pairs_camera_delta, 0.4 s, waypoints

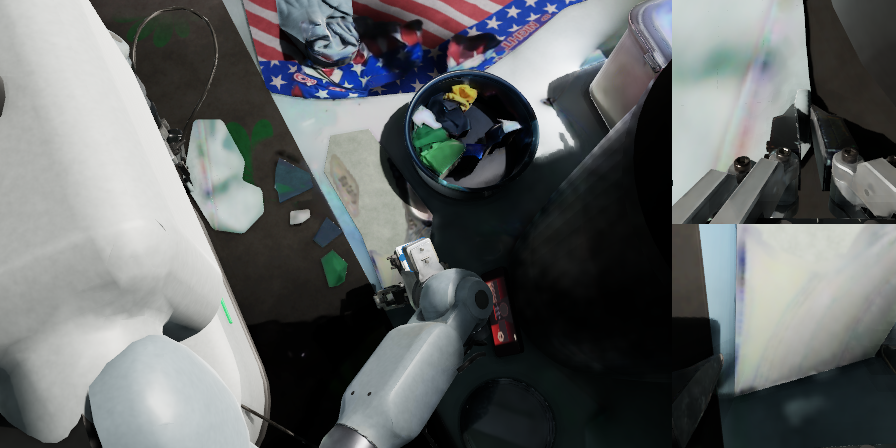R 128 110 1116, -13 1 99, 91 -40 12, 101. L -293 -80 1157, 31 62 72, -86 50 -6, 9. Camera 1103, 0 -29 -96

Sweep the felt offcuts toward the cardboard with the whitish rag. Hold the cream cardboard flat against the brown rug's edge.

R: position x=+2 y=+3 z=+3 rotation rx=+0.1 ry=+0.2 rz=-0.4 grip=-13 | L: position x=+0 y=+0 z=+0 rotation rx=+0.1 ry=+0.3 rz=-0.2 grip=-9
